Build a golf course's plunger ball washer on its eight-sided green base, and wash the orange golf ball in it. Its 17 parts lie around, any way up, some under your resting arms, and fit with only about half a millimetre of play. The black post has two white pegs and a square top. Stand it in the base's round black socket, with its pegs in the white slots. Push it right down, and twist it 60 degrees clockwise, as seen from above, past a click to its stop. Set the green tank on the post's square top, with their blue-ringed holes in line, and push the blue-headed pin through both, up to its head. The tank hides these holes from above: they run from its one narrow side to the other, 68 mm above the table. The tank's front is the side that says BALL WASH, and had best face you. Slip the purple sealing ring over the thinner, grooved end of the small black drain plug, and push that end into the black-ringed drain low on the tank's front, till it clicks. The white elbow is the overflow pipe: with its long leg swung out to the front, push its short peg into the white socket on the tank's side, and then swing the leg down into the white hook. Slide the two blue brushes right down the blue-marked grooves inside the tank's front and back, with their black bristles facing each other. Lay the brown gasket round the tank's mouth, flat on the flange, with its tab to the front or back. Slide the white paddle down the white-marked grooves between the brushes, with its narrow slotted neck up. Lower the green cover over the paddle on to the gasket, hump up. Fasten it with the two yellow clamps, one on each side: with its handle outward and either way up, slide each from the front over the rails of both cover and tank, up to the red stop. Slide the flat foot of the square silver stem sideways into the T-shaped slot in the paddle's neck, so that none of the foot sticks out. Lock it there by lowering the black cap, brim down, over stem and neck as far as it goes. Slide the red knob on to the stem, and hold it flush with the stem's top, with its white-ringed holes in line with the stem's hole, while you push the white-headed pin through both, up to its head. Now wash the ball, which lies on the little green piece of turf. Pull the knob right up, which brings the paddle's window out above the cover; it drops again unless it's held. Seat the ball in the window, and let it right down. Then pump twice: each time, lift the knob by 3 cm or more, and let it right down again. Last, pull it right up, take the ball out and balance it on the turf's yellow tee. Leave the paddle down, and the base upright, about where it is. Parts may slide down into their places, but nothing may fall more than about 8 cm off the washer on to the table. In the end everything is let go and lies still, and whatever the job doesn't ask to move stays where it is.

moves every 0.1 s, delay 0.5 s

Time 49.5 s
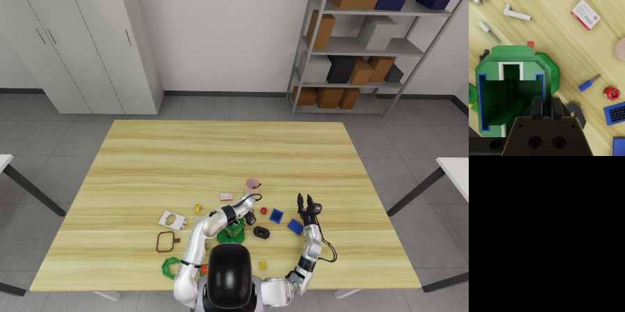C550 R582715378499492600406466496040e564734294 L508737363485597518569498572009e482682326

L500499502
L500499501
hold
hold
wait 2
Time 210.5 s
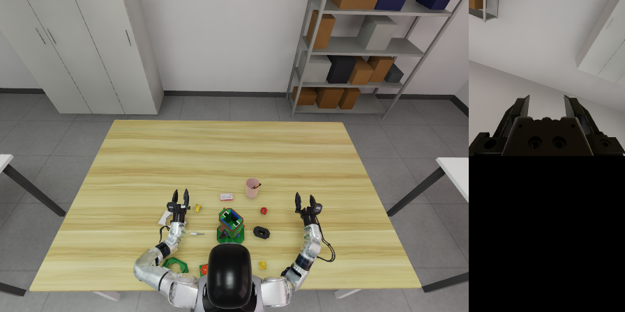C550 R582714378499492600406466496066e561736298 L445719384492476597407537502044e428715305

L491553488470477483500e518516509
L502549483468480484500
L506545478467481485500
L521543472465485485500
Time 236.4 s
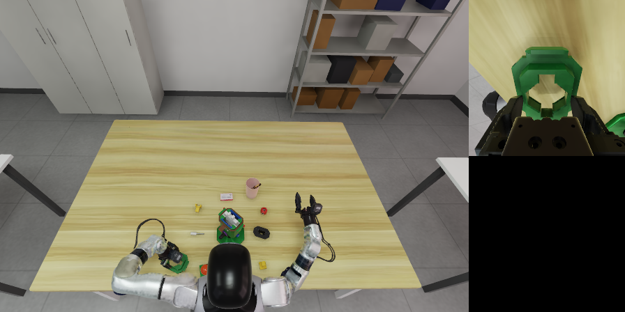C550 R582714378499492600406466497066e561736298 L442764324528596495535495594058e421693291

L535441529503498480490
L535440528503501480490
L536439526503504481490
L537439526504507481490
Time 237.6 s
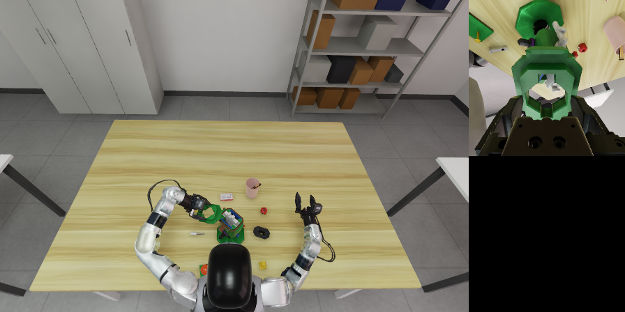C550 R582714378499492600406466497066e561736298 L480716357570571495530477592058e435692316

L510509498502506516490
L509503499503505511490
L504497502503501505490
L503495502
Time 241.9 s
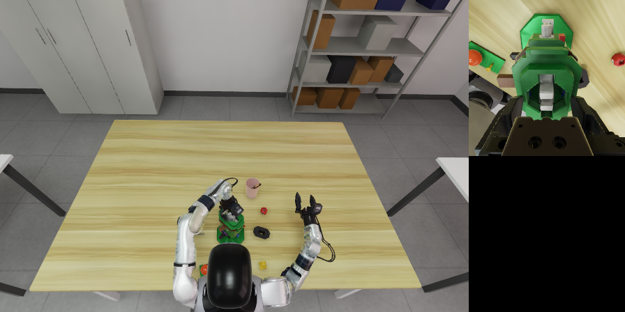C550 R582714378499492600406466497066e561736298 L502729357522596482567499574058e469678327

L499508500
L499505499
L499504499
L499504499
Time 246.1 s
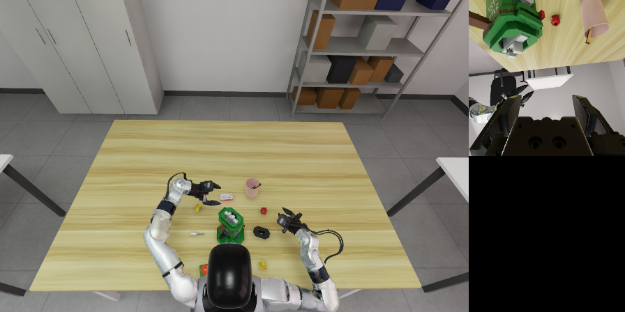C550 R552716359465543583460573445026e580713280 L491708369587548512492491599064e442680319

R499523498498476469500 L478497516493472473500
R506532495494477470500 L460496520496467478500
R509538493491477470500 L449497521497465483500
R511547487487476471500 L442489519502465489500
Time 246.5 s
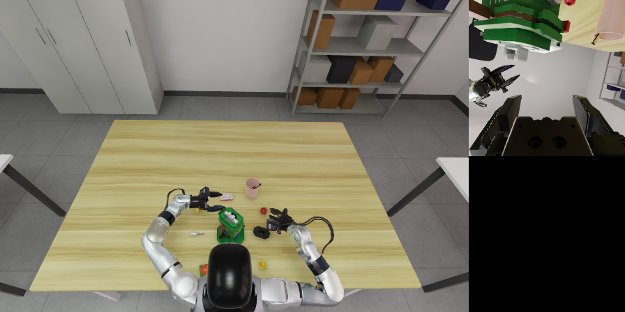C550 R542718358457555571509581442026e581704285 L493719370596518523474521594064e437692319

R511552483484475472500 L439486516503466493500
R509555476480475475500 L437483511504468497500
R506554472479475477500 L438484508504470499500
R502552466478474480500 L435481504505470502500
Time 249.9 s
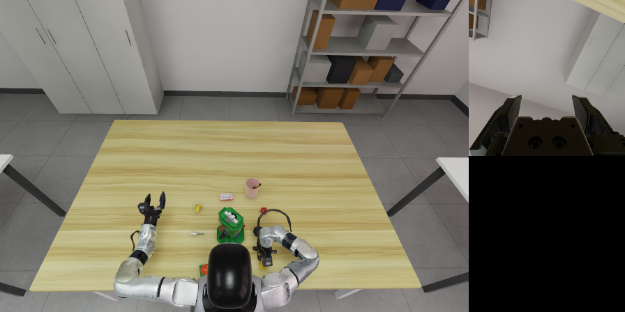C550 R538768323502597475599501511026e570711312 L421714377497490599406534500064e420700290

R504509496
R503508497
R503509497
R503508497
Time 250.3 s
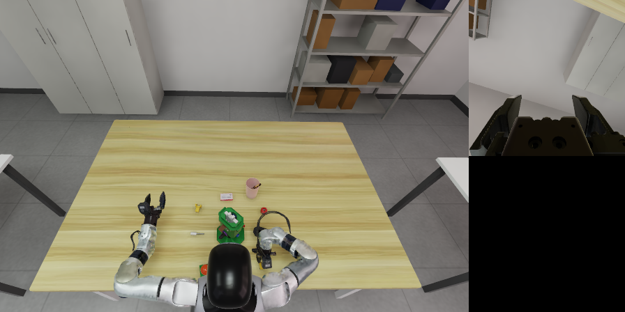C550 R537772323501597475599502511026e570713311 L421714377497490599406534500064e420700290

R503506498500499499474
R503504499500499499474
R502503498500499499487
R502503498500500499488
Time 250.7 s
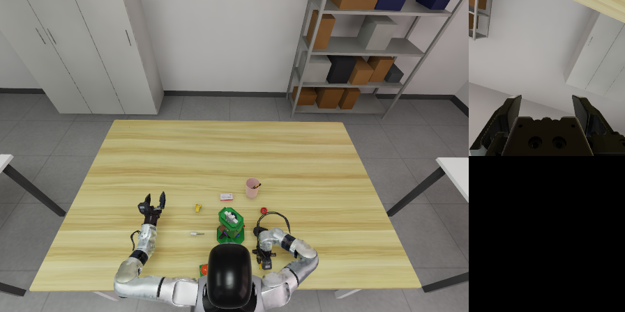C550 R538774322501597475599501511026e570712312 L421714377497490599406534500064e420700290

R502503498500500499488
R502503498
R502503498
R502503498
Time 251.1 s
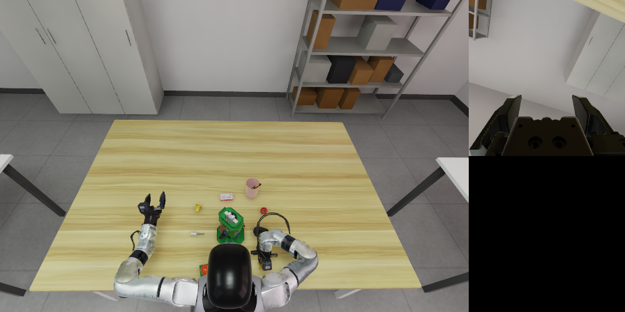C550 R538775322501597476599502512013e570713311 L421714377497490599406534500064e420700290

R502503498
R502503498
R502503498
R502503498
R502503498
R502500498
R502497498
R502490498
R501484498
R499480501501504500490
R497479504502507502490
R490483515506519507490e507484495
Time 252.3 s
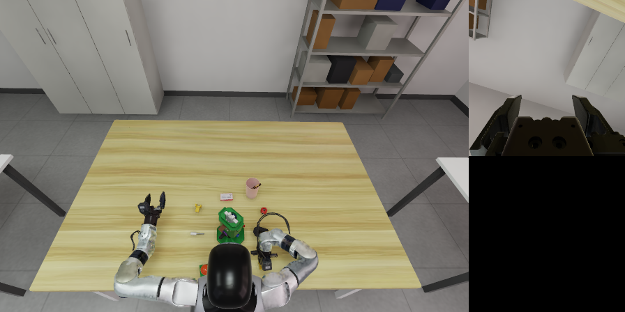C550 R538775322502597476599501512013e570712311 L421714377497490599406534500064e420700290

R484487524510528511490e508488492
R480491525508534516490
R477491522505535519490
R474489516499534523490
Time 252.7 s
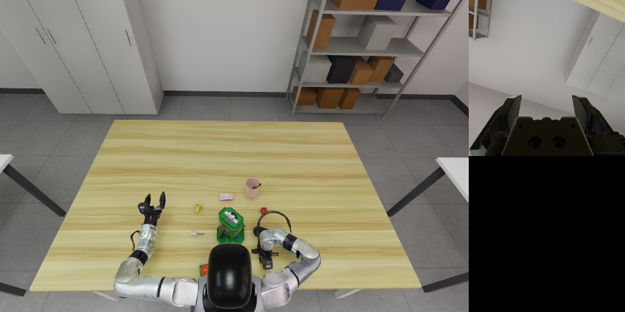C550 R538769322501597477600501510013e571709311 L421714377497490599406534500064e420700290

R471489510495533525490
R469489501490529527490
R469488497487527528490
R469486493485524530490
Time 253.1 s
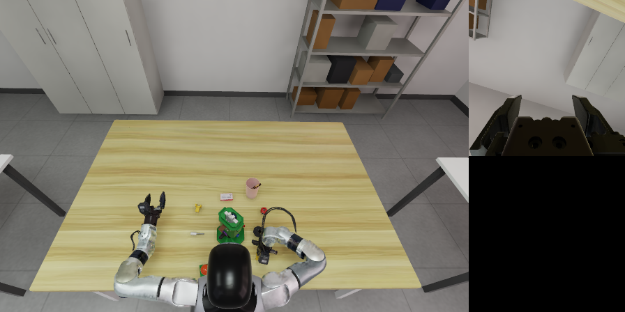C550 R533765329482598488596515478013e574706308 L421714377497490599406534500064e420700290

R469484492484522531490
R470481492484521532490
R472479493484520532490
R476477496484520533490
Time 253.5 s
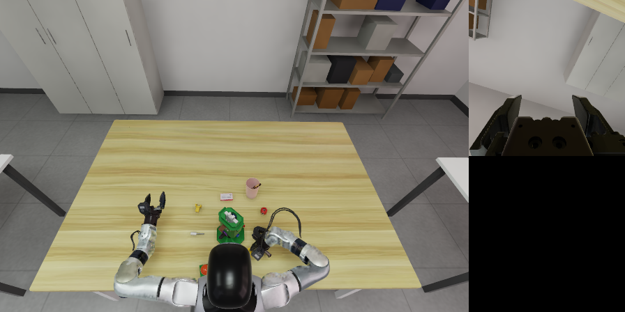C550 R523762331451587493573537443013e576707304 L421714377497490599406534500064e420700290

R478476499485520533490
R484475504487521533490
R487475506488522533490
R493475510490524532490
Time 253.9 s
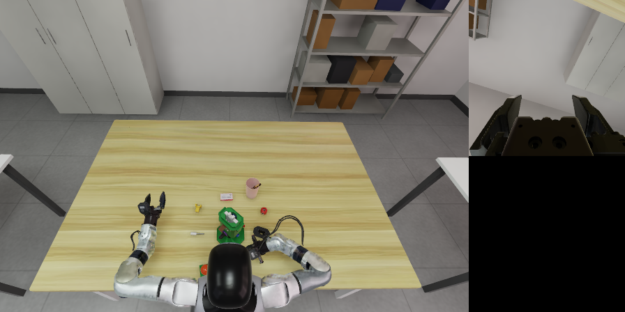C550 R513757328421562496539544419013e577710299 L421714377497490599406534500064e420700290

R496476512491525531490
R502478516492527529490
R506480517492528528490
R509483516494526524490e488523476
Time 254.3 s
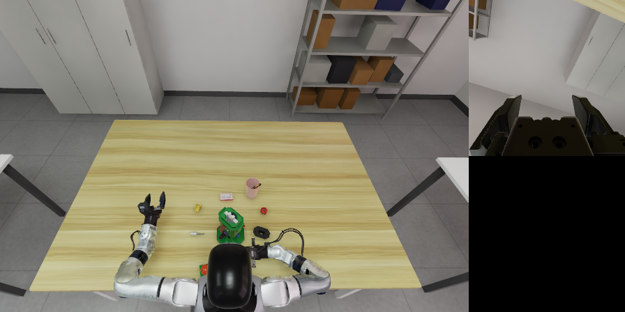C550 R505749327404527510500536407013e577716294 L421714377497490599406534500064e420700290

R509486514496524520490e487521478
R507489510498518513490
R504491505500512509490
R501496499500505505490
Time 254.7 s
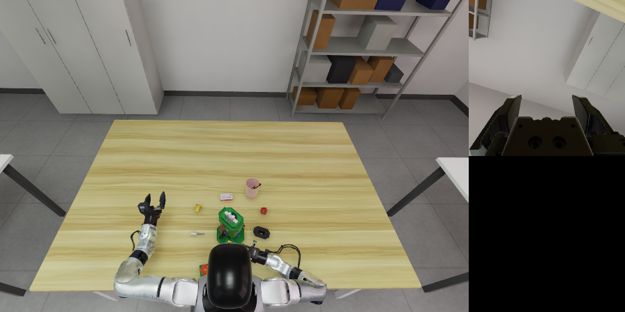C550 R504742332408494539460518410013e575723288 L421714377497490599406534500064e420700290

R499498497
R498501495
R498501495
R498501495
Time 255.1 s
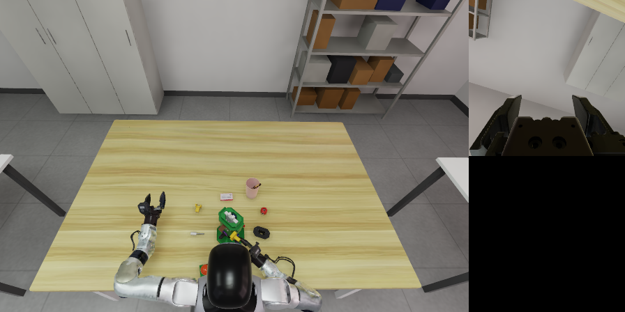C550 R508737338427478564434501425013e571730282 L421714377497490599406534500064e420700290

R497501495
R497501496
R498500497
R498501498
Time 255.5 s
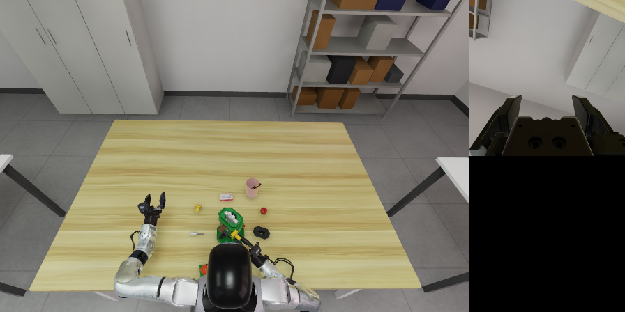C550 R508736339430475567431499427013e570731281 L421714377497490599406534500064e420700290

hold
hold
hold
hold
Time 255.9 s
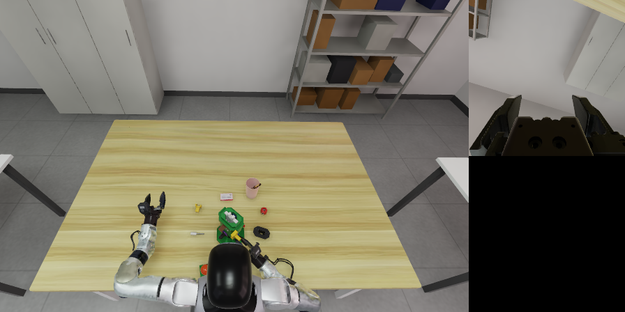C550 R508736338429476566432499427013e570731281 L421714377497490599406534500064e420700290

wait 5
R501501502
R502502504
R503501504
R502500503
R502500502
R503500503
R504500504500501499490
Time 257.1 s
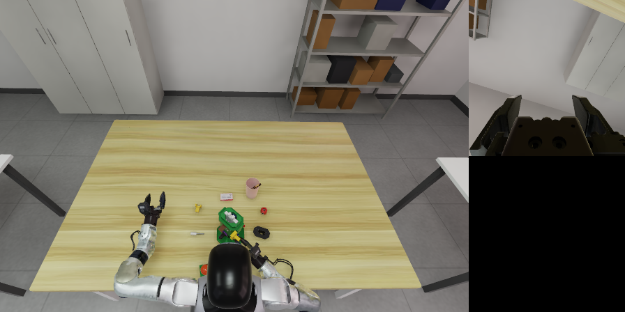C550 R508737338429476566432499427013e570731281 L421714377497490599406534500064e420700290

R505500505
R505499505
R505499505
R506499506
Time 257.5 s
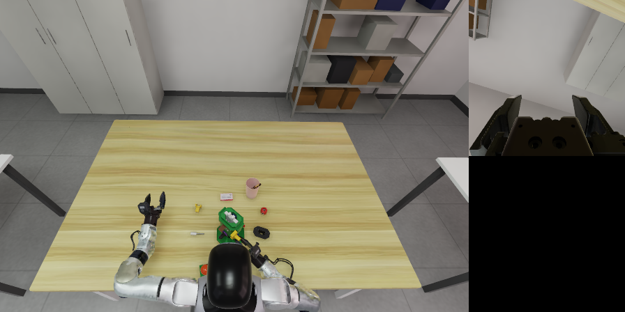C550 R508737338429476566432499427013e570731281 L421714377497490599406534500064e420700290

R507499508500500500490
R507499507
R508499508
R508500508500500500490
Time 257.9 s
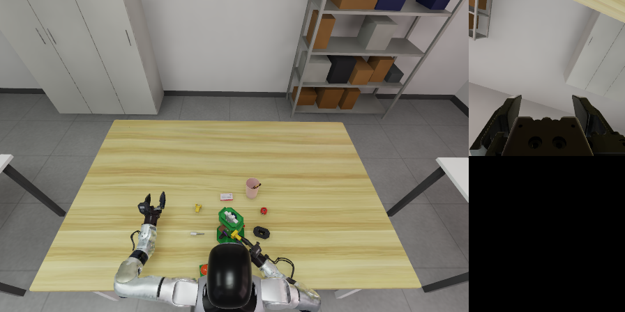C550 R509737339429476566432499427013e570731282 L421714377497490599406534500064e420700290

R508500508
R509500509
R509501509
R508500509
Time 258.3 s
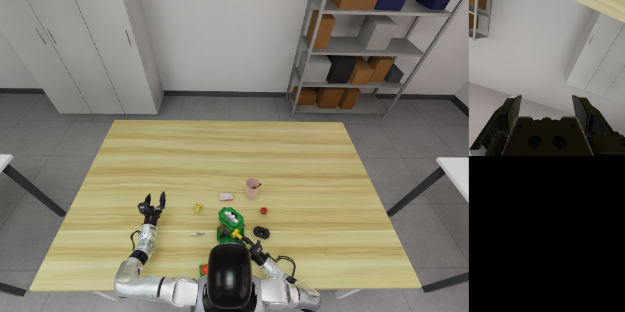C550 R510737340428476565433499425013e571730283 L421714377497490599406534500064e420700290

R508500509500500499490
R509500509
R508501509
R508501509
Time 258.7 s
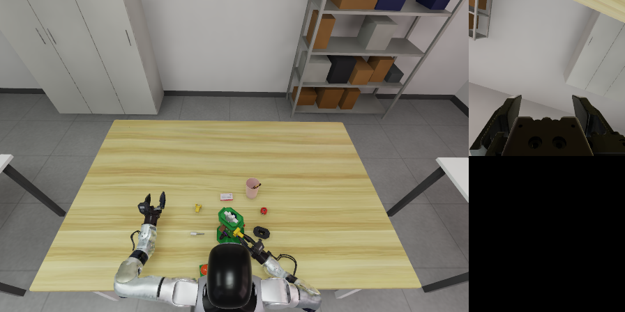C550 R511737342427476564434499425013e571729284 L421714377497490599406534500064e420700290

R509500510500500500490
R509500509
R508501509
R506500507
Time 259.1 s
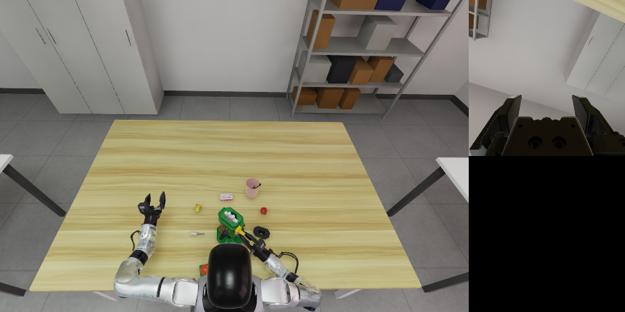C550 R513737344426476563435499424013e572729285 L421714377497490599406534500064e420700290

R506500507
R506500507
R507500507
R507500507
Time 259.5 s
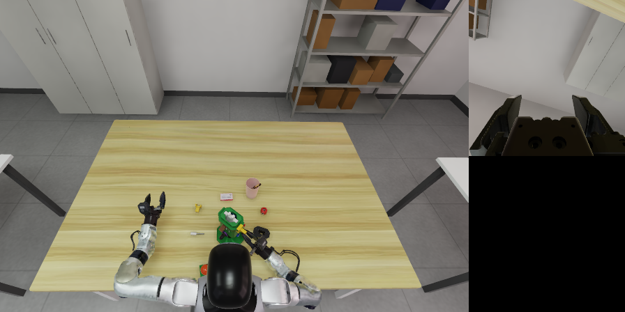C550 R514737345426475562436499423013e572729287 L421714377497490599406534500064e420700290

R506500506
R505500506
R504500505
R504500505
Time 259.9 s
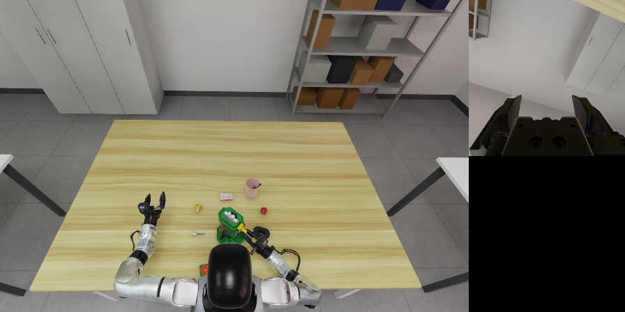C550 R515737346425475562436499423013e572728287 L421714377497490599406534500064e420700290

R504500504
R504500504
R504500504
R503500503
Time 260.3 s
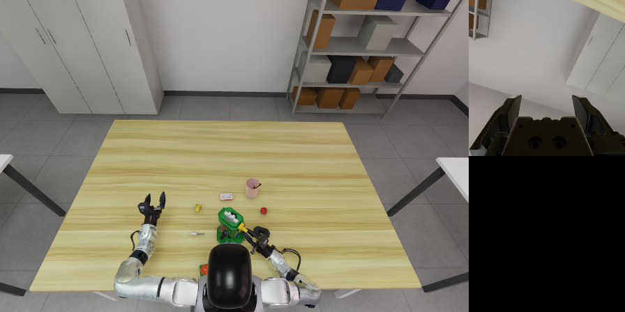C550 R516737347425475562436499423013e572728287 L421714377497490599406534500064e420700290

R502500502
R502500502
R501500502
R501500502
hold
R500500500
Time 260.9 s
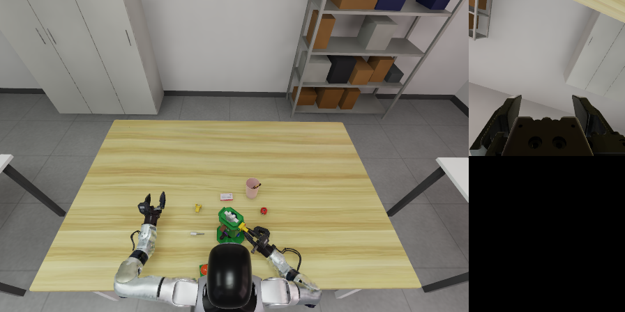C550 R516737347426476562436499423013e572728288 L421714377497490599406534500064e420700290

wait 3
R500500500500500500514
R500500500500499500507
hold
R497499497
R498499497
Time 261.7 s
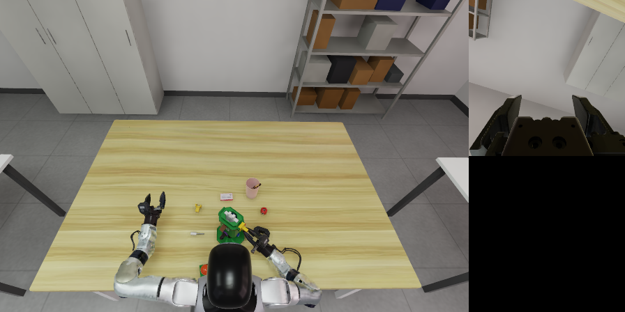C550 R516737348426476562436499423013e572728288 L421714377497490599406534500064e420700290

R498499498
R498499498
hold
hold
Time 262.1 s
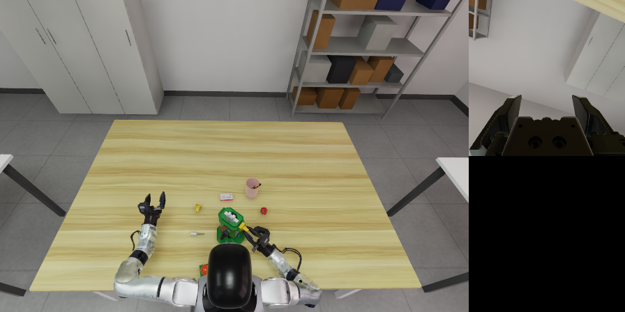C550 R517737348426476563435499424020e572728288 L421714377497490599406534500064e420700290

hold
hold
R502501498 L501503500499501502464
R504501496 L502505501498502504464
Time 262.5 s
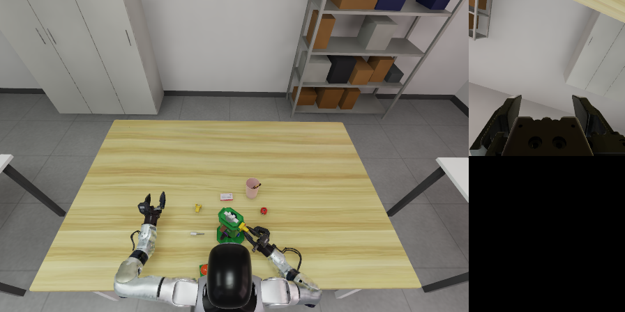C550 R517737348426476563435499424020e572728288 L421714377497490599406534500064e420700290

R510503492 L508514504495505508477
R514505490 L513522507492507512495
R521502493500504500500 L525538510488512515500
R525499497501507500500 L534549512485515517500e504523511
R537491510500514498500 L539558512483516516500e506526514
R545486522500519498500 L540556511484515515500
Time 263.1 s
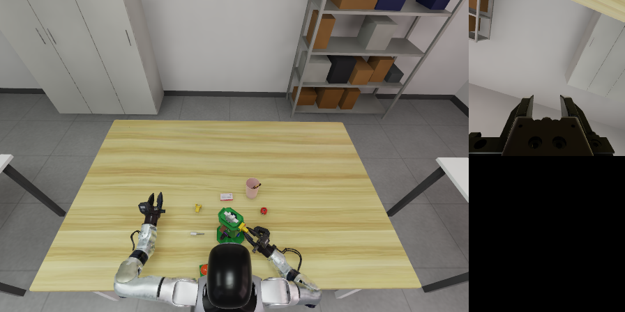C550 R517737347425475562436499423020e572728287 L422714377499491600405532502031e421701290

R552481534498523499500 L536555511483511513500
R555481539496524501500 L534559509481509511500
R557481542493524503500 L529561507479505509500
R557480543492523507500 L526562506478502508500
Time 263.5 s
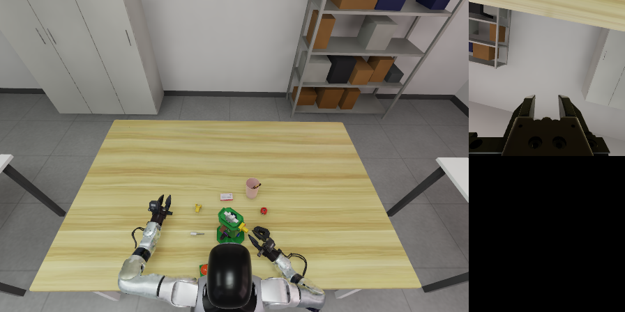C550 R524738345428476566432499426020e574725284 L431727381513505599402517512029e422705294

R554478543491521511500 L525561502476499508500
R552477542490519514500 L524559500475497509500
R546475539491516516500 L520550497476497510500
R540474535491514517500 L516542495479498510500
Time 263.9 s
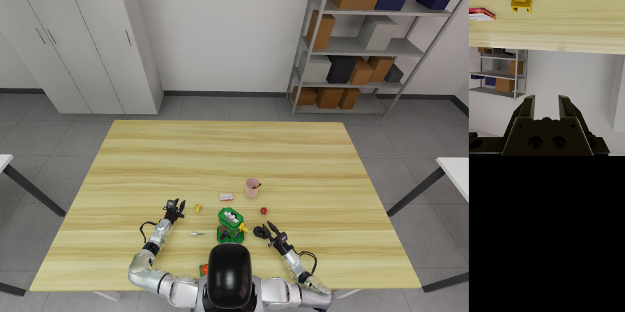C550 R541732355447480582416499445020e578719284 L444744385525526593403507523029e426713301

R541473527493514514500 L509527495485499508500
R545473521493515510500e502489502 L507518496490499506500
R544479511496515505500e502493497 L505509498495500504500
R540483504498514501500 L506504499497501501500
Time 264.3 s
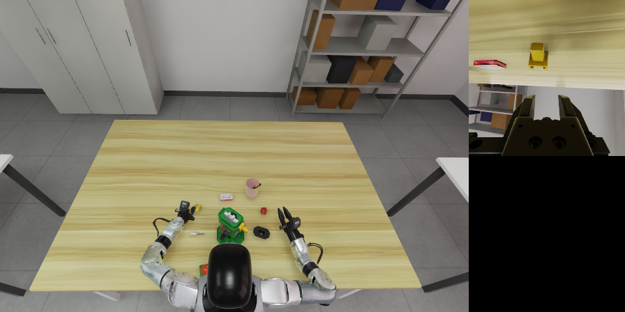C550 R559725370470484594407483467020e580713287 L453764387520552583402505521029e432718309

R530488500499510499500 L505501499
R522490499500508499500 L506500500
R513492499501505499500e500503497 L506500500
R509493500501503499500e500504497 L505499501
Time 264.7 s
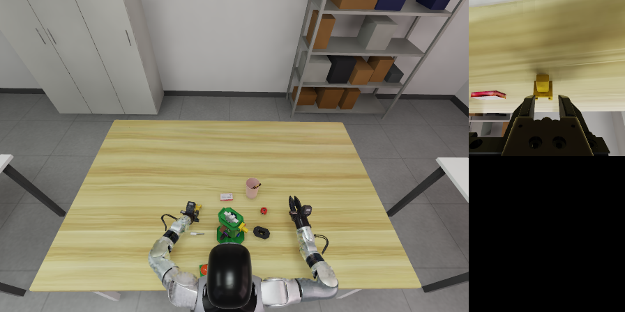C550 R572718378487490599407466485020e580709290 L455772386512566574402498518029e437719314

R505492501502501498500 L504500500
R505491501502501498500 L503500500
R504493500 L502500500
R503492500
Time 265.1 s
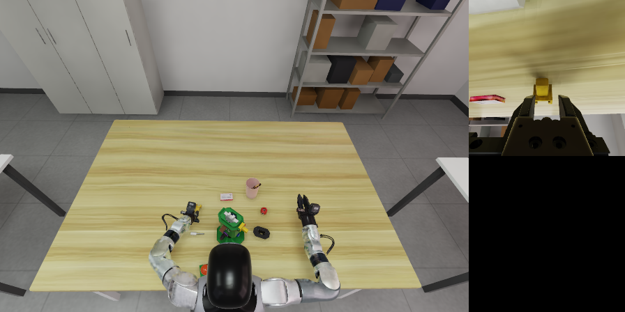C550 R580717378498494600407465496020e581707288 L455773385511567573402497518029e437719315

R503495500
R502497500
R502499500
hold
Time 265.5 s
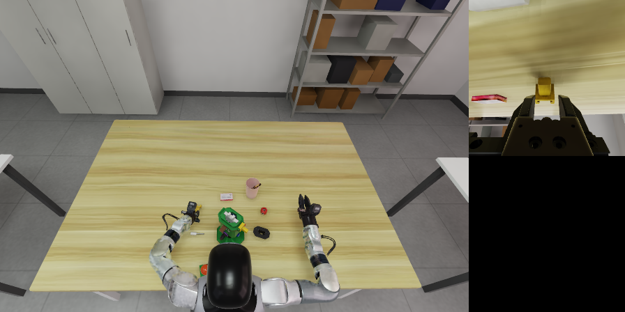C550 R581716378499493600407464497020e581709288 L456773385512567573402498518029e438719315

hold
hold
hold
hold
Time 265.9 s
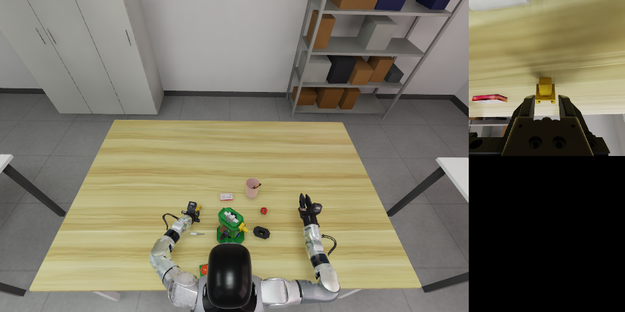C550 R582715378499492600406465497020e581708288 L456773385512567573402498518029e438719315

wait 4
L502505504
L502508507
L501510509
L496508508
L497507507
L496504505
L497503504
L497503504
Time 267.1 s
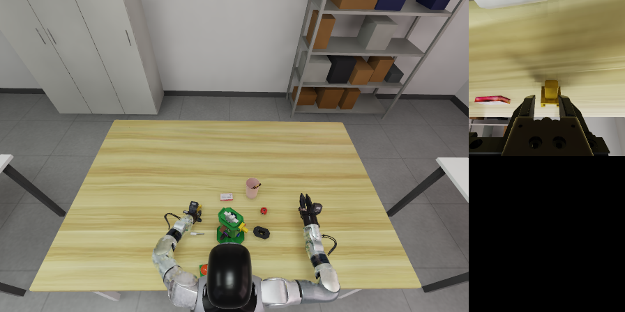C550 R582715378499492600406466497020e581708288 L458775387514568572402500519029e440720316

L499504505
L498504505
L497503504500500502472
L496501502500499502472
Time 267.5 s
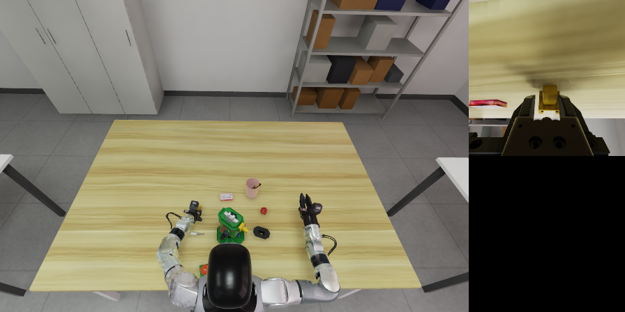C550 R582715378499492600406466497020e581708288 L458777389513568572402500518029e444721318

L497500501500500502483
L498500500500500501483
L498500500500500501483
L498500500
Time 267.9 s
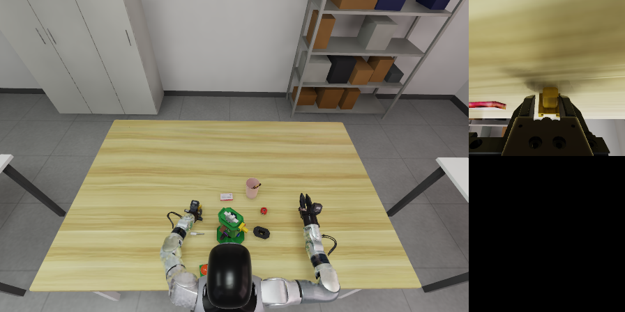C550 R582715378499492600406466497020e581708288 L458778390513568572402500518023e446722319

L498500500
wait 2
L499497500
L499494500
L499488500
L501483500
L502479502504502500490
L502477503507504502490
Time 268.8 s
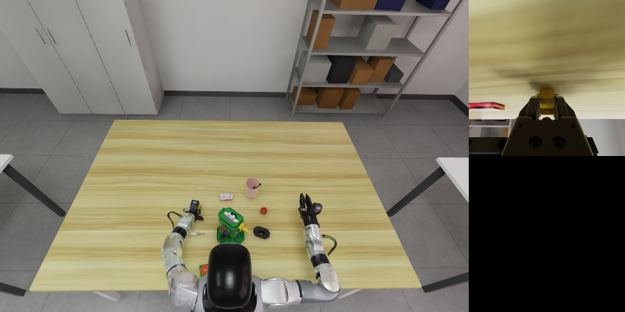C550 R582715378499492600406466497020e581708288 L458778390513568572402499518017e446721320

L500479505518509507490
L499482506527515512490
L500480502532520515490
L502475498532522516490
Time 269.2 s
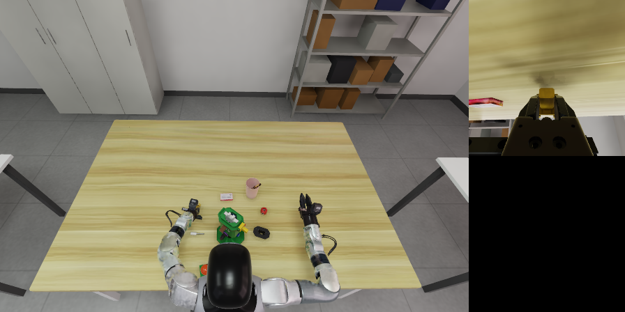C550 R582715378499492600406466497020e581708288 L456774390511568573402496519017e443720319

L506473490530525516490
L511475484528527517490
L515478476526528519490
L517481471524528520490
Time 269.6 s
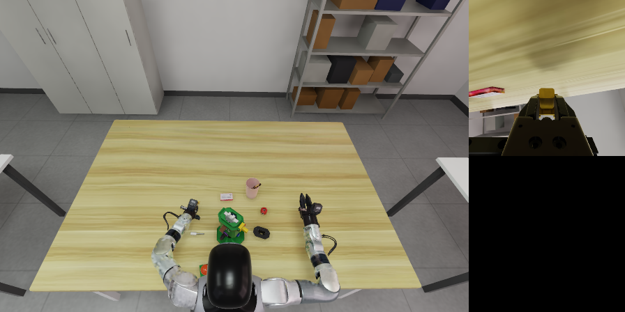C550 R582715378499492600406466497020e581708288 L455768392514553584406482527017e439719315

L520484466523529519490
L523488463521530519490
L523490461520530519490
L524490460520530519490
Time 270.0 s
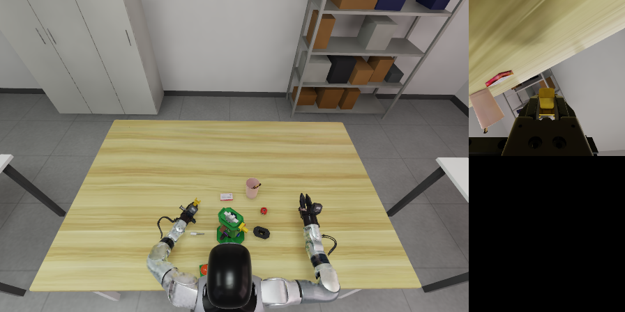C550 R582715378499492600406466497020e581708288 L456760389532526591423451541017e435721311

L526487464522529517490
L525485467523527515490
L525480472524525512490
L524473477526524509490
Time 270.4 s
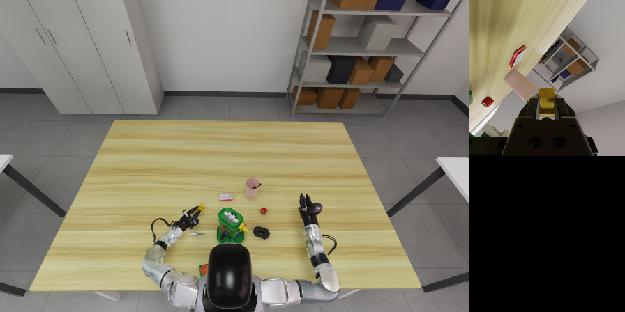C550 R582715378499492600406466497020e581708288 L464753378558513580454423545017e432719308

L520472484524519506490
L516474489522515504490e499497501
L511480494516509501490e500500500
L507483498512506499490
